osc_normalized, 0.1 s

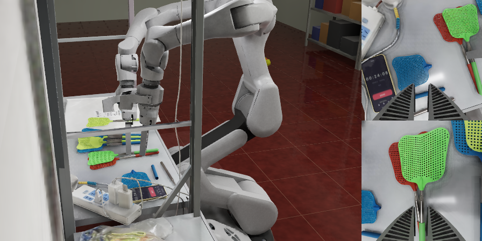R 352 129 28, 8 35 -93, -14 -92 -36, 22. L 325 294 107, 12 -4 -99, -32 -95 0, 25. Base. Camera 580 1670 822, -25 -88 -40, -96 27 0

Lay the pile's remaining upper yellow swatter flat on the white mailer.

[0.002, -0.033, 0.075, -0.009, 0.002, -0.008, 0.60, 0.000, 0.000, 0.000, 0.000, 0.000, 0.000, 0.56, 0.000, 0.000, 0.000]
